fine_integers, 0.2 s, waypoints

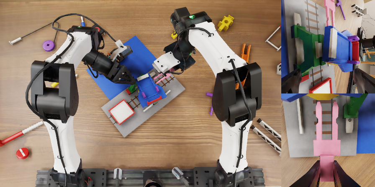R 387 -88 85, -13 22 -97, 80 59 3, 17. L 341 69 102, -30 -79 -54, -53 -33 78, 68. Camera 29 21 890, 31 1 -95, -1 -100 -1
38686,-8766,8524,-13111,-26063,-2064,1730,34081,6906,10228,19854,-7876,154,6809

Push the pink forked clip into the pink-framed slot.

38423,-8863,6953,-12911,-25955,-1569,0,34096,6918,10230,19863,-7897,180,6757
